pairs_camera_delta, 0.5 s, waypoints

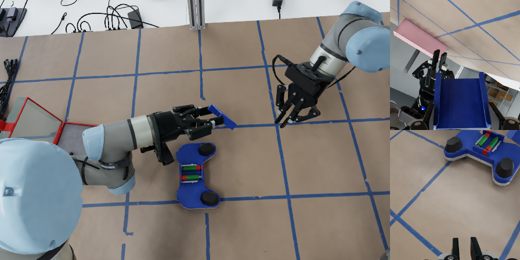R 242 -23 751, -39 73 56, -62 -66 43, 17. L 53 -39 704, 93 -23 29, -36 -48 80, 62. Camera 823, -6 -41 -91

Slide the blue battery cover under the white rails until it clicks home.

R: position x=-102 y=-30 z=-26 rotation rx=-33.9 ry=-5.9 rz=+25.7 grip=-1 | L: position x=+1 y=+0 z=+0 rotation rx=+0.1 ry=+0.0 rz=+0.0 grip=-40
